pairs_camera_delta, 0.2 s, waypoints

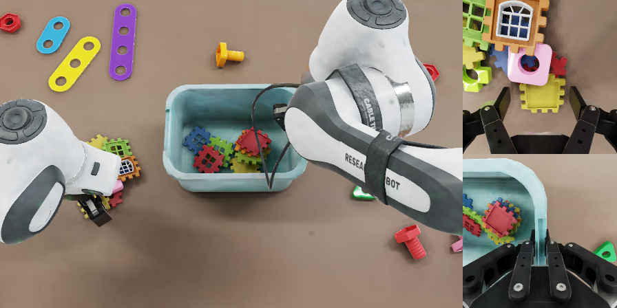R 125 -38 833, -12 38 92, 99 4 12, 14. L -264 87 871, -1 37 93, 56 77 -31, 77. Camera 856, 1 -38 -93

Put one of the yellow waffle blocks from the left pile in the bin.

R: position x=+0 y=+0 z=+0 grip=-14 | L: position x=+1 y=+1 z=-2 rotation rx=-0.1 ry=+0.0 rz=+0.1 grip=+1
